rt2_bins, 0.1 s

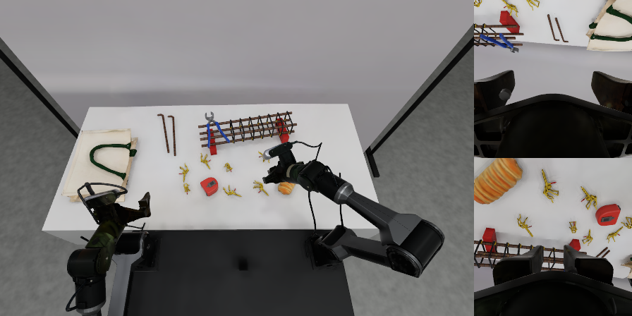R 230 -136 252, 48 28 -83, -44 90 5, 25. L 115 312 301, 86 -2 -52, -3 100 -8, 99. Camera -161 3 1003, 51 -1 -86, -1 -100 1

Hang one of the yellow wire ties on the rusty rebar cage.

0 133 135 121 125 132 129 191 128 128 128 128 128 128 0
